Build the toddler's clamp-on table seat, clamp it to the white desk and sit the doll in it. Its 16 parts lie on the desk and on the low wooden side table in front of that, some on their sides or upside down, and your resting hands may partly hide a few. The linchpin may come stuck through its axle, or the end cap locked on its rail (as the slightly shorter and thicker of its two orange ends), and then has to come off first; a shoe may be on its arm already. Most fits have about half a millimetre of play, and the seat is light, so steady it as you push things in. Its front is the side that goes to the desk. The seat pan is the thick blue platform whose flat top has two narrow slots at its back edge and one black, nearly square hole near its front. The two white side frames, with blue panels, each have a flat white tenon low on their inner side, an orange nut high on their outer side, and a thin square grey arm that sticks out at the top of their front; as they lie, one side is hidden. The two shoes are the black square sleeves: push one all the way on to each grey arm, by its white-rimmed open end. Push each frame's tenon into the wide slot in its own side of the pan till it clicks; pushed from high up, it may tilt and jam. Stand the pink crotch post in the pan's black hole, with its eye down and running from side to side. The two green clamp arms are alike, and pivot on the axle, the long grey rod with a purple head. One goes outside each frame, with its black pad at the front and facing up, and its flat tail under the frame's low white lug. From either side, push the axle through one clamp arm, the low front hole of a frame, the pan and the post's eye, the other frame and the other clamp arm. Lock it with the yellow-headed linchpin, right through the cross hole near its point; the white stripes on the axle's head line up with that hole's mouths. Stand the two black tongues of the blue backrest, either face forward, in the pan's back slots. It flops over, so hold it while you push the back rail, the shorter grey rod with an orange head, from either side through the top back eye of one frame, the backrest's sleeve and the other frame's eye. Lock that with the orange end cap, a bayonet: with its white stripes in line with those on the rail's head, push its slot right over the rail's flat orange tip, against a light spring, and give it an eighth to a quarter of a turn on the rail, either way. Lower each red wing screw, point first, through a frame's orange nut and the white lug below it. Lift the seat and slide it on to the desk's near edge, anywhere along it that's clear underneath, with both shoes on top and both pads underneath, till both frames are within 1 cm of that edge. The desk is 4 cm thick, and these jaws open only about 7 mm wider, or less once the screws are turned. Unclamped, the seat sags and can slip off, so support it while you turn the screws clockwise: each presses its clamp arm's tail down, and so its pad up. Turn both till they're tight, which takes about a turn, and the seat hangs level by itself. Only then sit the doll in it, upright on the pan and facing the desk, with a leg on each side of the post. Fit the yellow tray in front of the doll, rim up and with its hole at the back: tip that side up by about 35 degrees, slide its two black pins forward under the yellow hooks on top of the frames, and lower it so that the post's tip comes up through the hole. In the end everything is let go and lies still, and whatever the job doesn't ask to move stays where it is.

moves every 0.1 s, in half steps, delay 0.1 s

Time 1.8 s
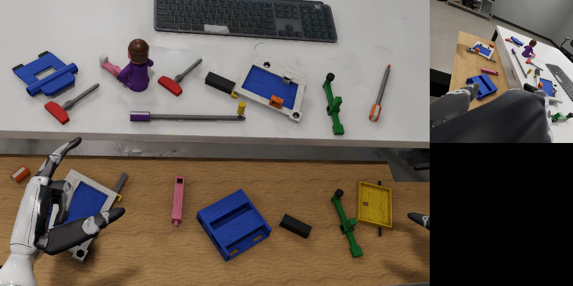C554 R587644338409532526512459591061e640651246 L476638332583484554444479580093e465660230

R445522518497482464500
R444528520497484464500
R446530522498486466500
R438534520496486472500
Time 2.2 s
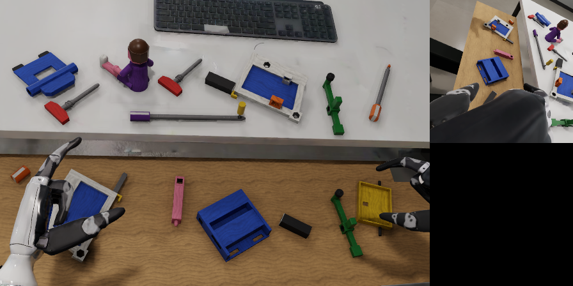C554 R578651341420558516491462592061e639651259 L476638332583484554444479580093e465660230

R434540519494486471500
R455522513497490484500
R457524513497490484500
R459546517496488472500e447514540
